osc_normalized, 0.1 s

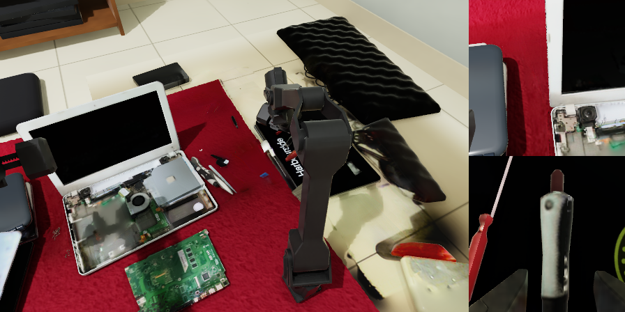R 374 -448 57, 20 -50 -84, -89 -46 7, 31. L 354 219 284, 76 -2 -65, -4 -100 -1, 86. Camera -127 -5 707, 58 -28 -77, -44 -90 0

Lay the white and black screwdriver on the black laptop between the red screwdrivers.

[-0.001, -0.001, 0.008, 0.000, 0.000, 0.000, 0.30, 0.000, 0.000, 0.000, 0.000, 0.000, 0.000, -1.00]
